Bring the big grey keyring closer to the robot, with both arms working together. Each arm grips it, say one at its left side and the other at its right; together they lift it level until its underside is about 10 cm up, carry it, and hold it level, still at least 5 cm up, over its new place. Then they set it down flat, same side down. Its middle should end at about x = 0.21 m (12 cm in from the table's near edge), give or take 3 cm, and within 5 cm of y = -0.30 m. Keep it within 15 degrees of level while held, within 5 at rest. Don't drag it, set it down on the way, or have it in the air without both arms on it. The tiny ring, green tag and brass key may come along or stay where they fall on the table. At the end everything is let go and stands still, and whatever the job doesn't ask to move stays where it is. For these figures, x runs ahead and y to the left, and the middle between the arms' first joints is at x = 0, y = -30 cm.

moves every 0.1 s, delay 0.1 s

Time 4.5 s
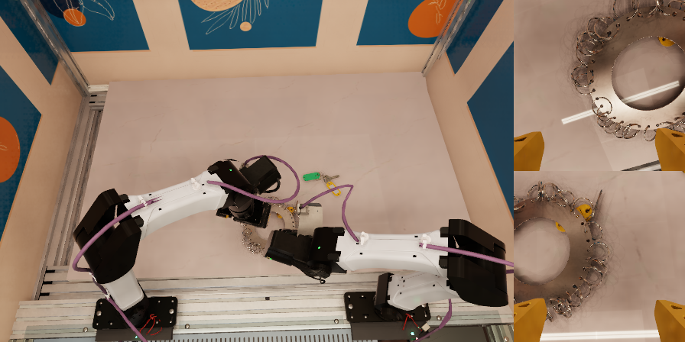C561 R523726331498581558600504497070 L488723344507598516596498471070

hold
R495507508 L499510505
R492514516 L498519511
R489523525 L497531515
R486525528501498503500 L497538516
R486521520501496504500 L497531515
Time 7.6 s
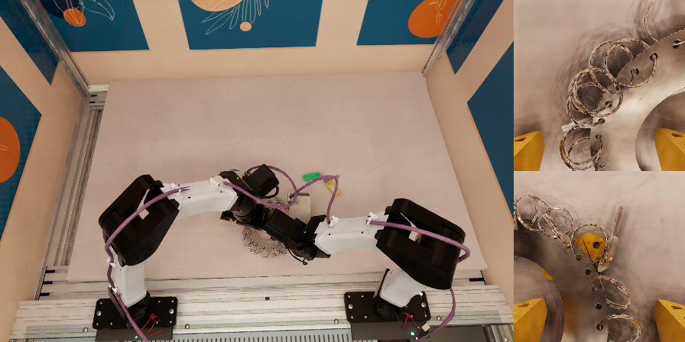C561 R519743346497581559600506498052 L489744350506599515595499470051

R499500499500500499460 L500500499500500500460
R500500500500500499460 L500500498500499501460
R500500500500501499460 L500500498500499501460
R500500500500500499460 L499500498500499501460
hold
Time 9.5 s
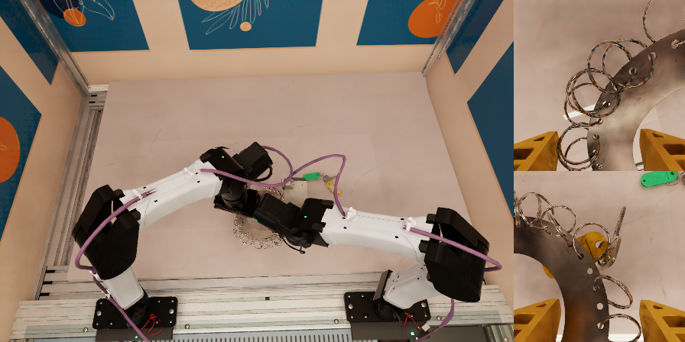C561 R514720344497582557600505498050 L485721348506599512595497470049

R488488499503501501490 L489488498504500499490
R489488500503501501490 L490488499504500499490
R493488502504501501490 L494488501504501498490
R496488502504501501490 L497488502504500498490
R497488503504501501490 L499488502504500498490
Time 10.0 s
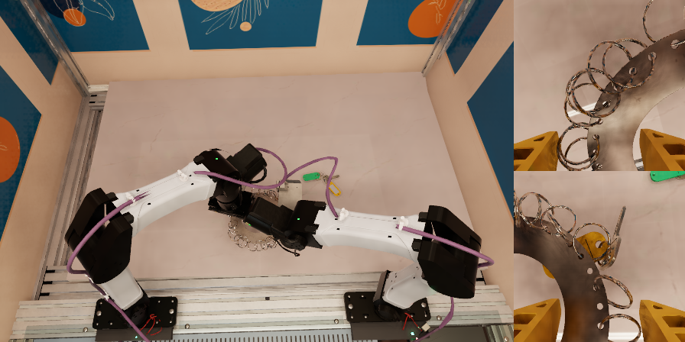C561 R511720342496583556600506498050 L482721346506599511595498470049

R498488504504501501490 L500488502505500498490
R498487504504501501490 L499488503505500498490
R498488504504501501490 L499488503505500498490
R498489503503501501490 L499489503504500499490
R500493503 L500492503503500499490
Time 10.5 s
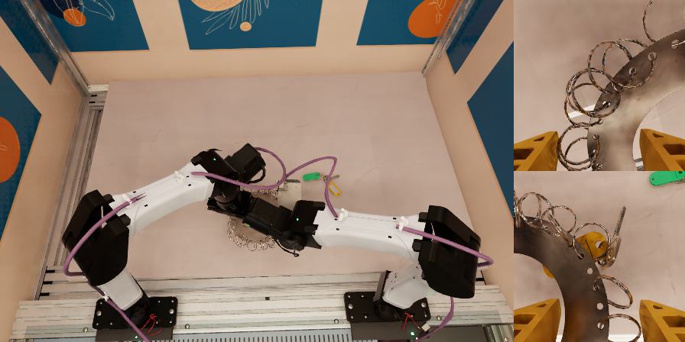C561 R511718343497581558600505499050 L481719347507599514595498470049

R500496502 L501495502
R500498501 L501496501
R500498500 L501497501
L501497501
L501497501
L501498501
L501498501
L501498501
L501498501
L501498501
L501498501
L501499501
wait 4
R500515500 L501515500
R500530500 L501529500
R500531500 L500531499
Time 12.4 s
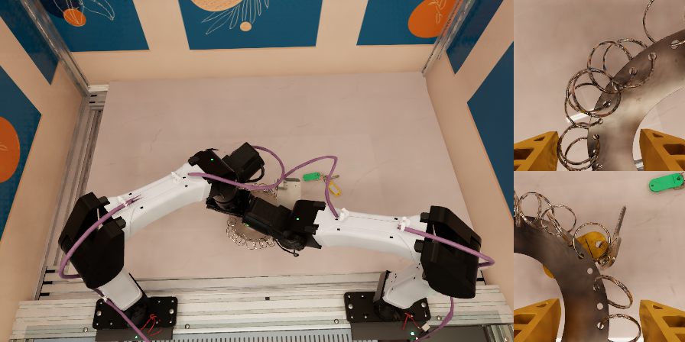C561 R511718343496581559600506498050 L481719347507598516595498470049

R500540499 L500541498
R499545501 L499545498
R499550501 L499551498497500501490
R500541501 L500542498496500501490
R500536501 L500538498496500500490
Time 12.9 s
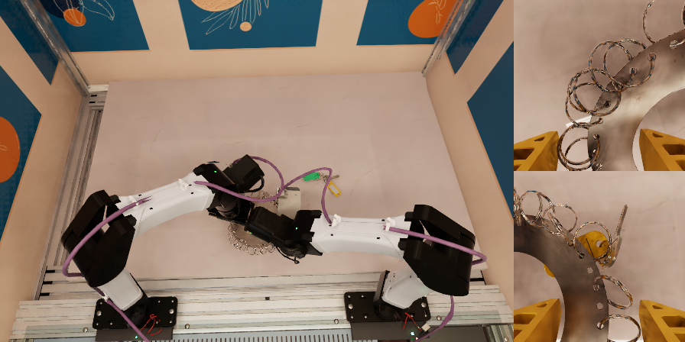C561 R511728342494581559600508498050 L481729347507598518595498469048

R501533502 L501535498497500500490
R501534502 L501536497497500500490
R501532501 L501534497497500500490
R501528501 L500531497497499500490
R502524501 L500527497497499500490
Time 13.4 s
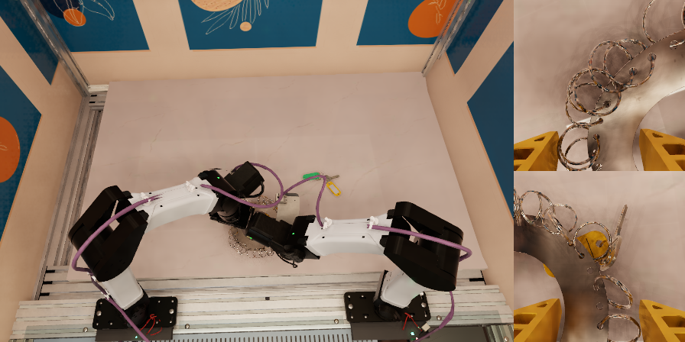C561 R510736343494581559600508498050 L481736347507598517595499469048

R502523501 L500526497497499500490
R502523501 L500526497497499500490
R502524501 L500527497497499500490
R502524500 L501527497497499500490
R503522500 L501524496497499500490
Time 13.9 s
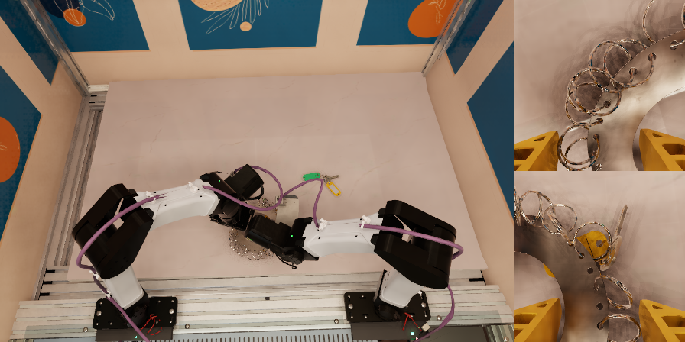C561 R510739343494581559600509498050 L481740348507598517595499469048

R502519500 L501521496497499500490
R502516500501499497490 L500519496497499500490
R502515500500499497490 L500518496497499500490
R503515500500499497490 L500518496497499500490
R503515500500499497490 L500518496497499500490
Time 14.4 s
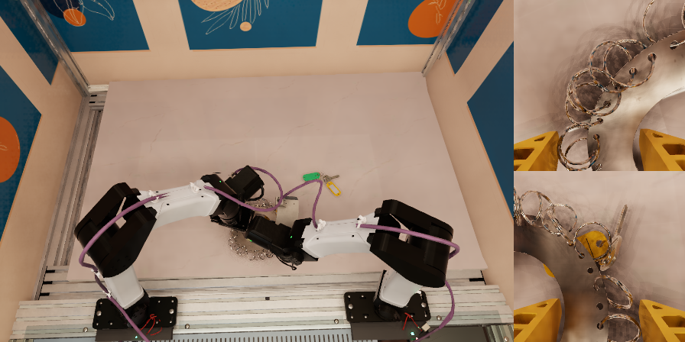C561 R510741343494581559600509498050 L481741348507598517595499468048

R502513500500499497490 L501516496497499499490
R502507500 L500510496497499500490
R501504500 L499506496
R501500499500499498518 L496503497497499500518
R502496499500499498518 L493499499497499500518
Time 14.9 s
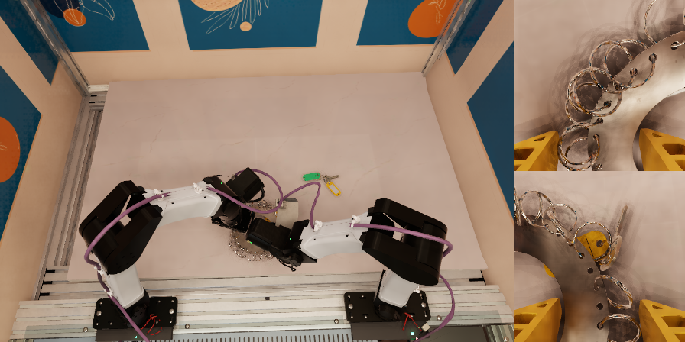C561 R511743343495581559600508497050 L481744348507598517595498469048

R502495499500499498516 L493498499497499500516
R502493499 L492496497
R502488498 L492491497
R502483498 L493486497
R501471497 L493475496
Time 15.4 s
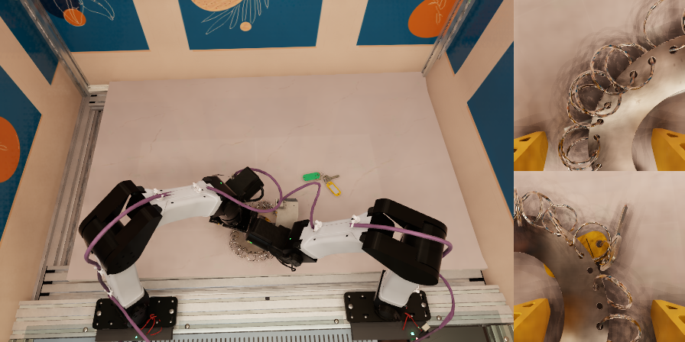C561 R511743343496581559600507497066 L481743348508598517595498469065

R500460496 L494463497
R500447494 L495448498
R502442492 L495438498
R508442487 L489437495
R514444482500499496500 L483439492497500502500
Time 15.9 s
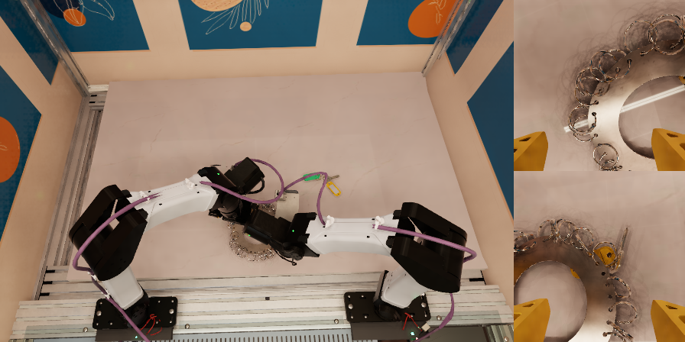C561 R509727343493580559599511497066 L482729350510598519595496469065

R516461484500499495500 L481457490496500503500
R515476488500499495500 L483473490496501503500
R513488492499500495500 L485486489496501503500
R509491494499499496500 L488489491497501503500
R506490495 L490488494498501501500
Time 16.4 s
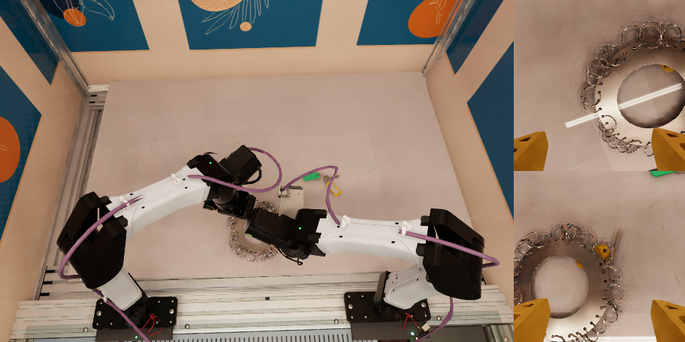C561 R512720339496581559600508497066 L480721348508598517595498470065

R504489496 L491488495
R502489497 L493488496
R501490498 L496491497
R500495500 L499495499
R501499500
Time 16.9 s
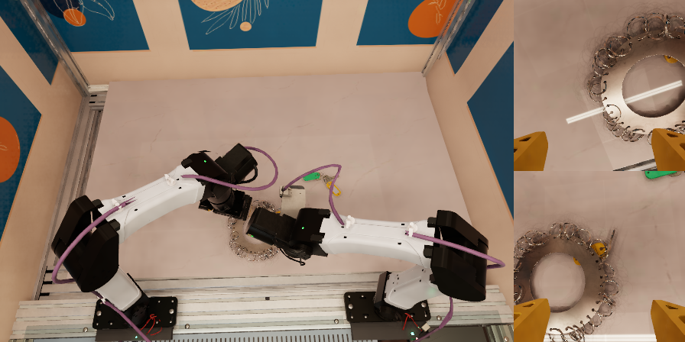C561 R513717338495581559600507498066 L478718347508598516596497471065

hold
hold
hold
hold
hold
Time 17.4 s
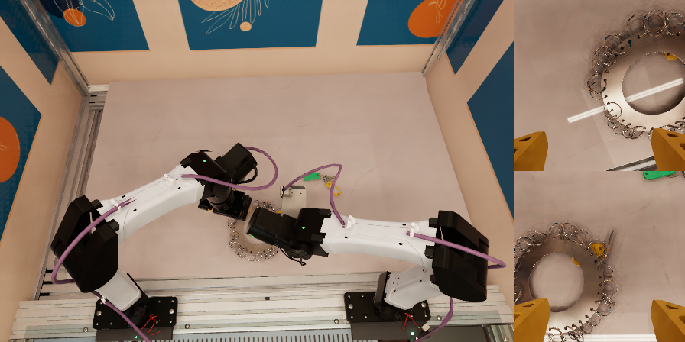C561 R513717338496581559600507498066 L477718347507599516595498470065

hold
hold
hold
hold
hold
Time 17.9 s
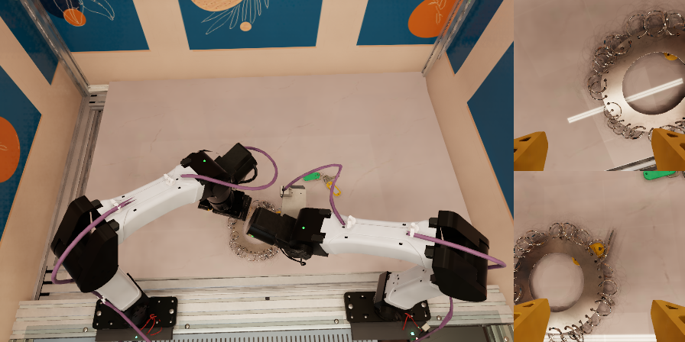C561 R513717338496581559600507498066 L477718347507599516595498470065

hold
hold
hold
hold
hold
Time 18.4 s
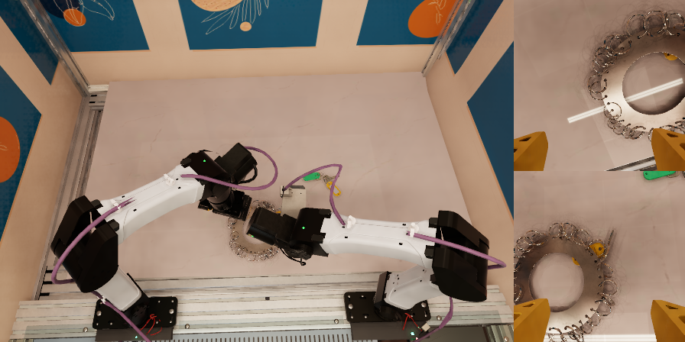C561 R513717338496581559600507498066 L477718347507599516595498470065

done
